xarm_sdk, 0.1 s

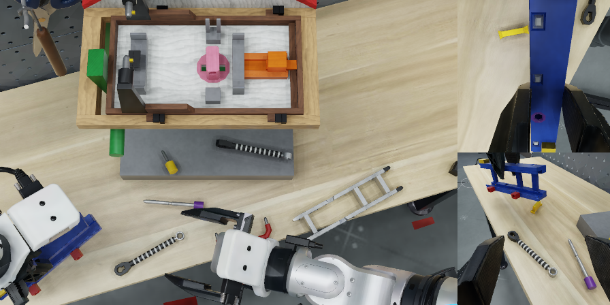R 209 91 76, 46 85 -26, 88 -46 5, 69. L 237 254 76, 4 -17 -98, -91 -41 4, 22. Camera 116 59 791, 26 -6 -96, -24 -97 0
right.set_servo_cartesian([209.3, 90.6, 75.9, 169.6, -74.4, 72.3])
right.set_gripper_position(714)
left.set_servo_cartesian([237.1, 253.6, 75.7, 177.9, -9.9, -65.4])
left.set_gripper_position(232)

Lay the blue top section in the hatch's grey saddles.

right.set_servo_cartesian([223.5, 58.6, 93.9, 170.4, -76.6, 68.1])
right.set_gripper_position(730)
left.set_servo_cartesian([240.2, 239.7, 78.2, 173.8, -15.4, -59.5])
left.set_gripper_position(0)
